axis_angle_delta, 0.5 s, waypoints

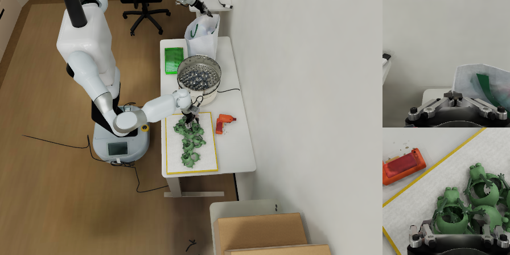R 547 -324 73, 26 -11 -96, -64 -77 -8, 68. L 730 433 301, 73 1 -69, -2 -100 -3, 3. Camera 469 -1011 1415, 4 45 -89, 100 -8 0

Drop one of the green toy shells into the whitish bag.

right position: 0.2 0.1 -0.6; rotation: 0.86 0.50 0.11 0.3; gripper: 1.6
left position: -0.1 0.0 -0.2; rotation: 0.09 0.97 -0.21 0.3; gripper: 0.0
